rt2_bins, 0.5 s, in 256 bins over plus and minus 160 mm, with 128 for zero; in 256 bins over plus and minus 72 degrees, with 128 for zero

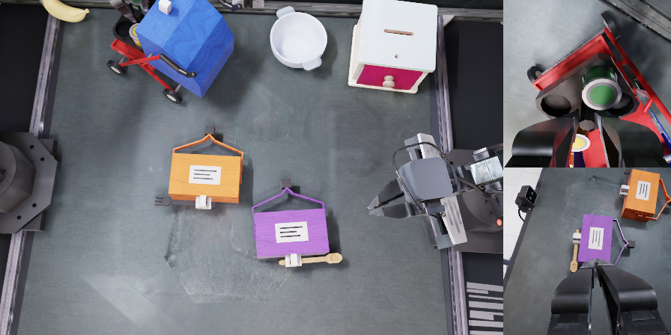R -69 -206 264, -19 70 -69, 97 26 -1, 0. L 313 207 146, -16 -12 -98, 45 -89 4, 16. Camera -196 -25 939, 26 0 -97, 4 -100 1

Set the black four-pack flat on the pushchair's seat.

0 128 128 128 128 128 128 255 128 128 128 128 129 128 255
